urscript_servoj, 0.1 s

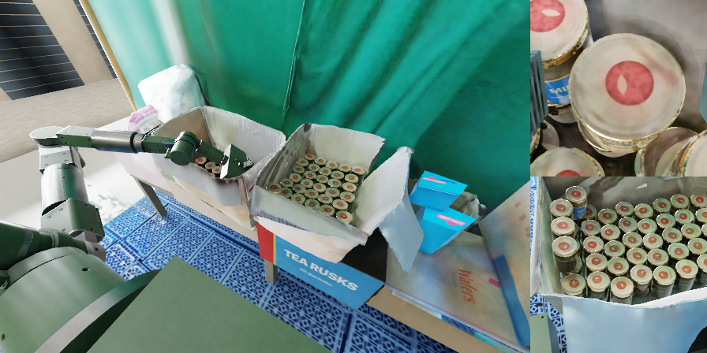R joints 45 40 -12 -99 145 56 -26, 478 -192 485, 23 80 -55, 96 -28 0, 86. L joints -18 24 25 -126 -86 33 1, 571 297 131, 43 -59 -69, -86 -50 -11, 58. Torso joints 566. Base. Head 29 40. Camera 131 30 583, 67 37 -65, 46 -89 -3
servoj([0.7908, 0.6945, -0.2152, -1.7285, 2.5385, 0.9731, -0.4621]) # right
rq_move(0) # right
servoj([-0.3219, 0.4164, 0.4315, -2.2034, -1.4959, 0.5763, 0.0149]) # left
rq_move(82) # left
set_torso([0.566])
set_base([0.000, 0.000, 0.0000])
set_head([0.4982, 0.6987])

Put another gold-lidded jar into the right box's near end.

servoj([-0.3179, 0.4229, 0.4348, -2.1930, -1.5063, 0.5686, 0.0294]) # left
rq_move(87) # left
set_base([0.000, 0.000, 0.0001])
